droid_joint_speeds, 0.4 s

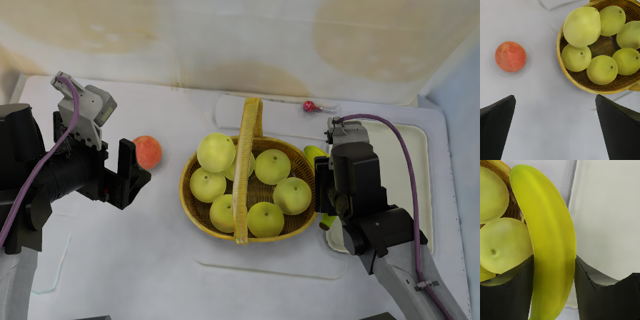R joints 15 62 39 -25 9 7, 277 -182 108, 69 1 -73, 6 -100 4, 38. L joints 7 61 65 -50 35 17, 267 173 245, 64 -50 -59, -50 -85 18, 85. Camera 3 4 864, 40 -2 -92, -1 -100 2

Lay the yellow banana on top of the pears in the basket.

[0.56, 0.06, 0.16, -0.19, 0.37, 0.43, 0.68, 0.00, 0.00, 0.00, 0.00, 0.00, 0.00, 0.03]
